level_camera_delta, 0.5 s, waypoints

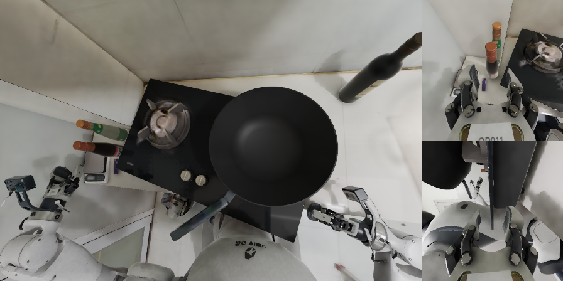R 182 632 -131, -94 0 34, 0 100 0, 48. L -612 466 9, -9 40 91, 100 0 10, 62. Camera 733, -23 96 18, 97 23 0

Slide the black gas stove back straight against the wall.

R461497516500498500452 L500500500500500500501
